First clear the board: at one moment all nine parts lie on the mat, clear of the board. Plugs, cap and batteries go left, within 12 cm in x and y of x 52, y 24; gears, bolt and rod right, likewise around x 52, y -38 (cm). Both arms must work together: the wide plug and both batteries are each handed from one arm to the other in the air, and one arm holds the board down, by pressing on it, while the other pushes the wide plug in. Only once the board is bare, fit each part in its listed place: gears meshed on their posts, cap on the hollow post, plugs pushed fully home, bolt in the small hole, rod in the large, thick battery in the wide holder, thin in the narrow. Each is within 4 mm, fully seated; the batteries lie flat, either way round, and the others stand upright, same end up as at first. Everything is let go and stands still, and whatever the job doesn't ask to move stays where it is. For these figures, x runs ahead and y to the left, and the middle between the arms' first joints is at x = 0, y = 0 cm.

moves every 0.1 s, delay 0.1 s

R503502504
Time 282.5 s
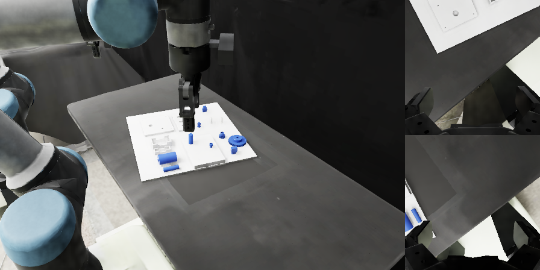C535 R494585384501600500492500400085 L421588486500600498490498401085

R511508516500497500500
R521518535500493500500
R528530556500490500500
R528543575500488501500
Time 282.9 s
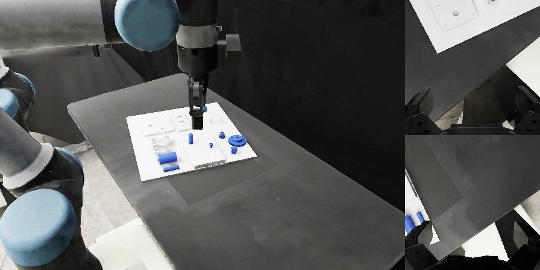C535 R501593399501600500500500400085 L421588486500600498490498401085

R521556590500487501500
R509568601500485501500
R493577605500485501500
R478582603500485501500
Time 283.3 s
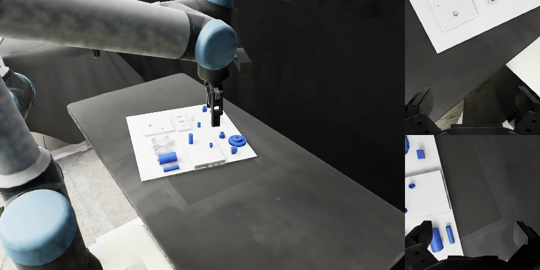C535 R504617435500600500519500402085 L421588486500600498490498401085

R466581593499487501500
R460574577499489500500
R462560557499492500500
R473540534500494500500
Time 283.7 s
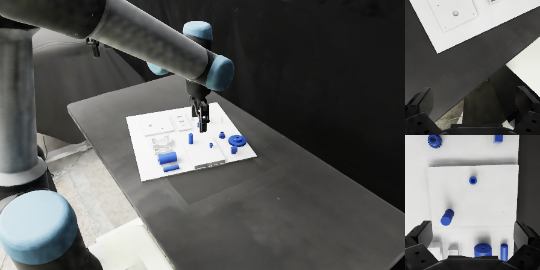C535 R491642461500600500532500405085 L421588486500600498490498401085

R487518514
R496506503
R499502499
R499502499
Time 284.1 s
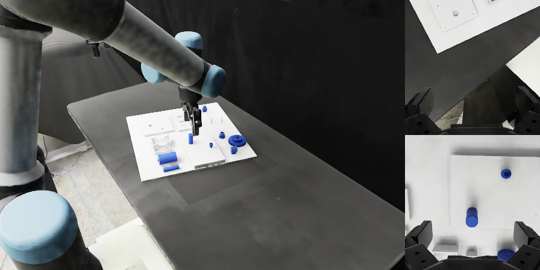C535 R489645464500600500533500406085 L421588486500600498490498401085

hold
R498501499
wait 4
R499509501
R499524501500502501500
R498530501
R499520500
R500507500
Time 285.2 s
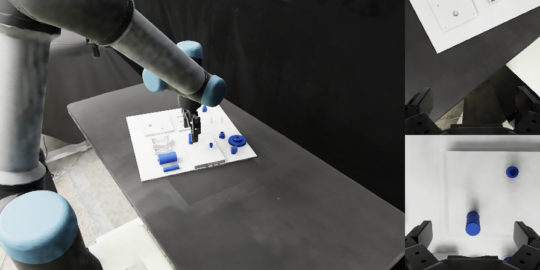C535 R488652464499600500532500405085 L421588486500600498490498401085

hold
hold
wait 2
R500500500500500500460
R500500500500500500460
